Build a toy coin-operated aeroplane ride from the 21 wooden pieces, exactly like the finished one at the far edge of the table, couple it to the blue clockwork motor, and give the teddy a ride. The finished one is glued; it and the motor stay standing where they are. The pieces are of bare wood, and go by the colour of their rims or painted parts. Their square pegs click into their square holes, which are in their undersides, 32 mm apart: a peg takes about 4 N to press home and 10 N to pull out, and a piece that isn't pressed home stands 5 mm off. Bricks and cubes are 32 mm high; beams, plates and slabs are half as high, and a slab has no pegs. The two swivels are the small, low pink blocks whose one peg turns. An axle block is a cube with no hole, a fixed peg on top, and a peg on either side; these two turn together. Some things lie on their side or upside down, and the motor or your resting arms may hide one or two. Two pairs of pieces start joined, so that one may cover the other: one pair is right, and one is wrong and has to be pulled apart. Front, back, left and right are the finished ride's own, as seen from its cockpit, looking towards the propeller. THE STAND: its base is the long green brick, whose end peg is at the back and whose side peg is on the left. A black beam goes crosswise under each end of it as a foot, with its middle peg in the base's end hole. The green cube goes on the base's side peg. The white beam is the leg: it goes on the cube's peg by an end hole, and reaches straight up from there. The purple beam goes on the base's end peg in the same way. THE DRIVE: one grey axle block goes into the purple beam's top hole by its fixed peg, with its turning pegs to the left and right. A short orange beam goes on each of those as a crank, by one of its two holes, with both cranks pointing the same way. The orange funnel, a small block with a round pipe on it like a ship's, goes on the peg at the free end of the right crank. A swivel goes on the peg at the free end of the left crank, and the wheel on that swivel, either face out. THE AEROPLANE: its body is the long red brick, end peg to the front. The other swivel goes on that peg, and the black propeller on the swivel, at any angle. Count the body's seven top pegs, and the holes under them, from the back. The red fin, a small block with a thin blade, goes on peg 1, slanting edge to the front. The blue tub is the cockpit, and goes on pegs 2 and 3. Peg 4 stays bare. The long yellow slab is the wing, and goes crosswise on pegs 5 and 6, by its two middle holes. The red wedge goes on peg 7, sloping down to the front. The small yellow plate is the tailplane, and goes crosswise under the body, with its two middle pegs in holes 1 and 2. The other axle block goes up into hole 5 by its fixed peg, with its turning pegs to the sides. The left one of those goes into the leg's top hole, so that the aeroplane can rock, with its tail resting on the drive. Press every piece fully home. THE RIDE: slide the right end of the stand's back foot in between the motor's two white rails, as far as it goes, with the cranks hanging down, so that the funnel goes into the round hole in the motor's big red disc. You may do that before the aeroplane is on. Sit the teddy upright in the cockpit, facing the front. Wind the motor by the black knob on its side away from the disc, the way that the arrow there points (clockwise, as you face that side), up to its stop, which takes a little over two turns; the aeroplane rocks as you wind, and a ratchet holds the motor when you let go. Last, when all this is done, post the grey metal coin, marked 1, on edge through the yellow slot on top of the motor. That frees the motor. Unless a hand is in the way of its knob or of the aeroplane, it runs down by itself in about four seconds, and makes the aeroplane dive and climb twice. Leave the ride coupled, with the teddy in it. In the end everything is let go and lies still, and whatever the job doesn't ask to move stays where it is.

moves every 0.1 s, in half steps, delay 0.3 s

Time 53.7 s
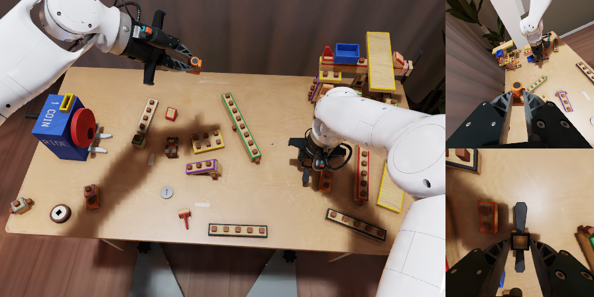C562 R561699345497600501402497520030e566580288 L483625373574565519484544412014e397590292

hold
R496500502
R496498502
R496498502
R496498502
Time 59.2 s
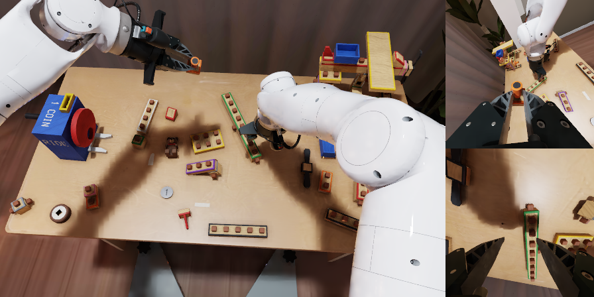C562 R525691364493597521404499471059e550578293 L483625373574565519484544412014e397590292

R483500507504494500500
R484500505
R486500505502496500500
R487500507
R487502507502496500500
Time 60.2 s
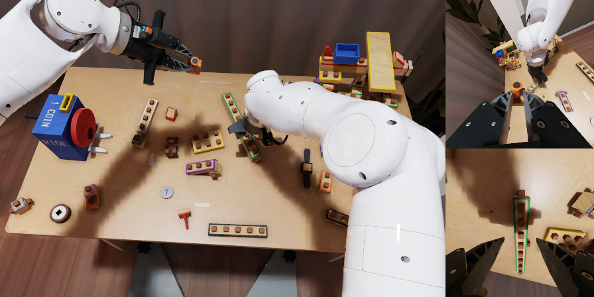C562 R519691368491597524407500464059e547581294 L483625373574565519484544412014e397590292

hold
R498518504
R497534506
R498530500
R498528500498498500500
R498526504
R500528502
R500524502
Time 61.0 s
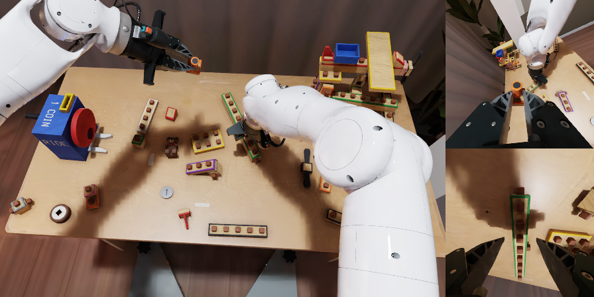C562 R518696369490596524407500464059e546585295 L483625373574565519484544412014e397590292

R502520502
R500518500
R500516500
R500516500
R502516502
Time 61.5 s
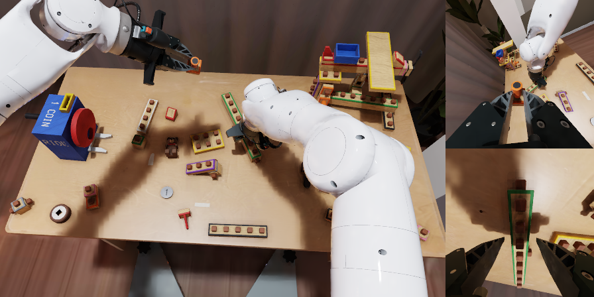C562 R517701370490596524407499464059e544590295 L483625373574565519484544412014e397590292

R502512500500500500460
R502506498500500500460
R502502498500500498460
R502502498500500498470
R504502500500500500470
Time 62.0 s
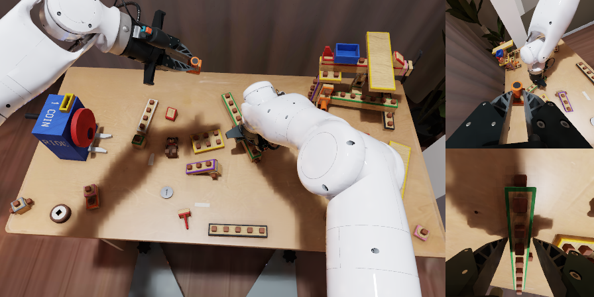C562 R517704371490596524407499464031e542593295 L483625373574565519484544412014e397590292

R504502500500500500470
hold
hold
hold
hold
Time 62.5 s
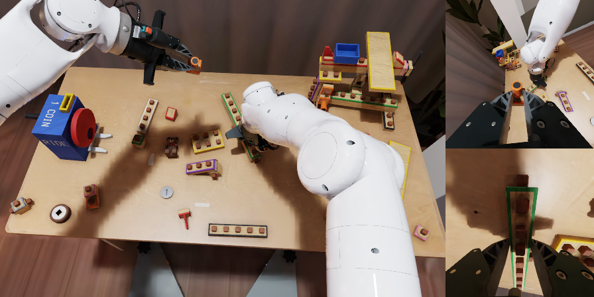C562 R517704371490596524407499463031e543592295 L483625373574565519484544412014e397590292

R502478498
R502454496
R500454472500510502490
R500470448502518502490
R498486450500514502490
R496490454500512502490
R498494456500514502490
R496498450500514502490
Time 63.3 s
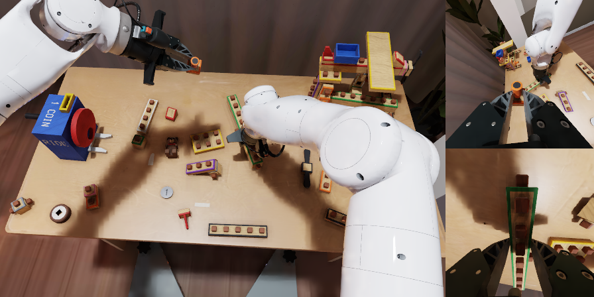C562 R518699362493597524404500471031e548583294 L483625373574565519484544412014e397590292

R497496462502512502490e527488492
R494494478500506502490e522496494
R495494486500506504490
R495496484500506502490
R497496482500504502490
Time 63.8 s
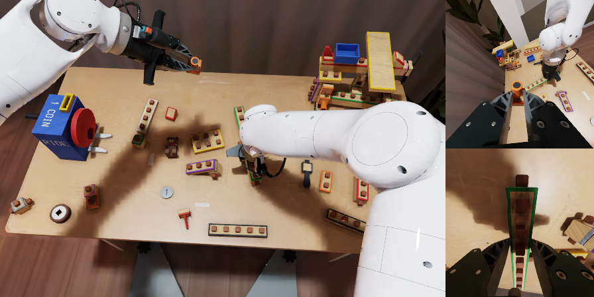C562 R519699351496597525402501482031e554578292 L483625373574565519484544412014e397590292

R495494488502504502490
R497494490
R495494490500504502490
R495494492500506502490
R496494494
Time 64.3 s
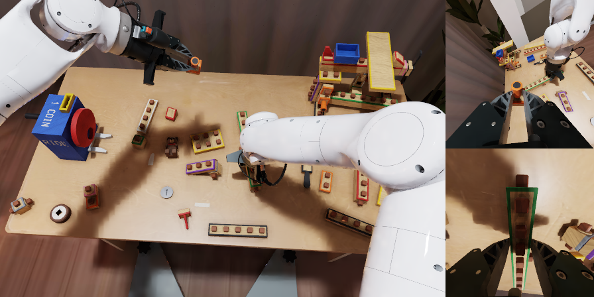C562 R520699347497597525401500486031e557578291 L483625373574565519484544412014e397590292

R494494499
R494494504
R497494506
R497494506
R495494506
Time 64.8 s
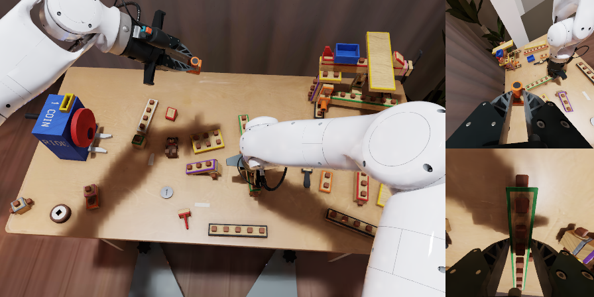C562 R520699344497597525401500488031e557577291 L483625373574565519484544412014e397590292

R495494506
R496494504
R498496502
hold
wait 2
R498508500
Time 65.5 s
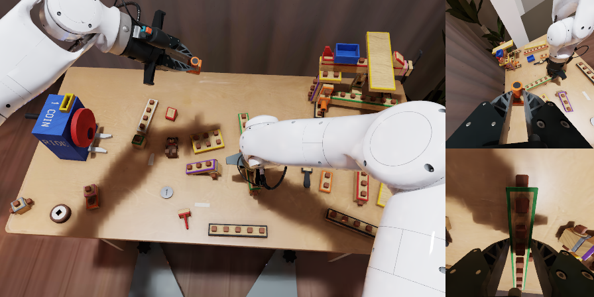C562 R519699345497597525401500489031e557577291 L483625373574565519484544412014e397590292

R498514500
R498518500502500500490
R498518500
R500512498
R502512498
R502514500
R502512498
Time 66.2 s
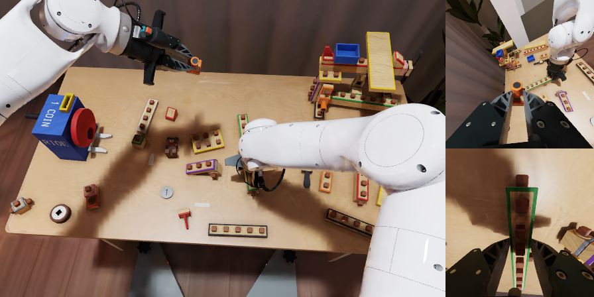C562 R519701345496596527401499489031e557579291 L483625373574565519484544412014e397590292

R500506498
hold
hold
R502502500500498500519
R502502500500498500519
